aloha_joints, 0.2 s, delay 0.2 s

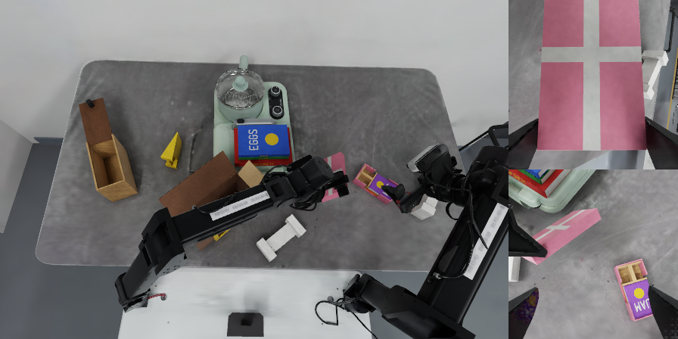R joints -34 76 90 -87 -38 -66, 266 -350 292, 47 36 -81, 62 -79 1, 85. L joints -62 123 108 -30 6 -75, 267 -223 172, 24 -67 -70, 11 -70 71, 75. Camera 4 11 941, 39 -3 -92, 2 -100 4
[-1.085, 2.141, 1.893, -0.527, 0.110, -1.316, 0.87, -0.600, 1.326, 1.572, -1.519, -0.670, -1.153, 0.99]

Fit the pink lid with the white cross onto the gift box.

[-1.188, 2.255, 1.993, -0.524, -0.355, -0.999, 0.39, -0.599, 1.328, 1.569, -1.526, -0.651, -1.137, 1.00]
